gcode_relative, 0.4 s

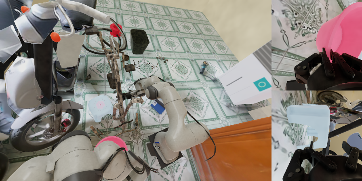R 542 -179 138, 5 100 -7, 0 7 100, 88. L -48 -31 205, 44 17 -88, 83 31 47, 15. Camera 80 1 1229, 39 -34 -86, -38 -91 18

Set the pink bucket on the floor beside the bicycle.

T2 G91 G1 X-12.8 Y-9.2 Z-41.7 A0.1 B0.2 C2.2 S0.0
